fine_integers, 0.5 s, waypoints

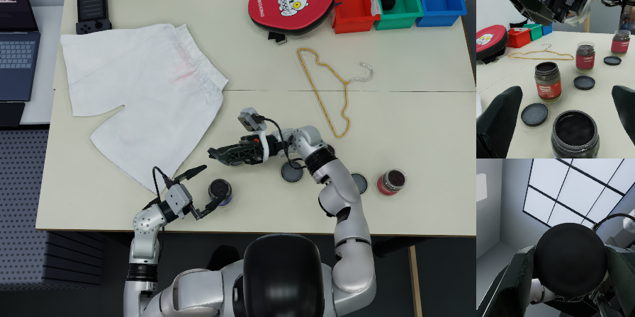R 275 106 238, -28 91 30, 35 39 -85, 55. L 243 127 141, 56 -83 -6, -83 -56 -7, 75. Camera -17 58 1109, 31 1 -95, -1 -100 -1
27483,10592,23769,-11729,-4743,-1440,5468,24335,12713,14112,16734,-9670,16374,7535

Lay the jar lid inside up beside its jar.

28135,11718,23009,-11515,-1820,-321,1368,25224,14249,19409,14821,-8398,19605,7618
